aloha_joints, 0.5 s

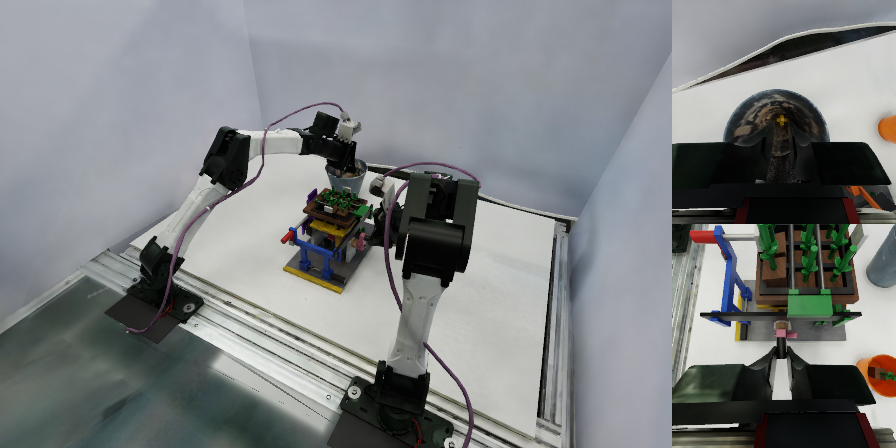R joints 11 102 69 -38 -58 -67, 332 -109 107, 1 87 -49, 100 -1 -1, 15. L joints -16 145 127 -14 4 -1, 647 107 91, 79 -31 -53, -32 -95 7, 23. Camera -290 -340 692, 68 37 -63, 47 -88 -1
[-0.284, 2.527, 2.221, -0.249, 0.075, -0.024, 0.26, 0.192, 1.778, 1.206, -0.660, -1.018, -1.177, 0.17]

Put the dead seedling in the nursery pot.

[-0.284, 2.445, 2.222, -0.256, 0.075, -0.024, 0.27, 0.192, 1.778, 1.206, -0.660, -1.018, -1.177, 0.00]
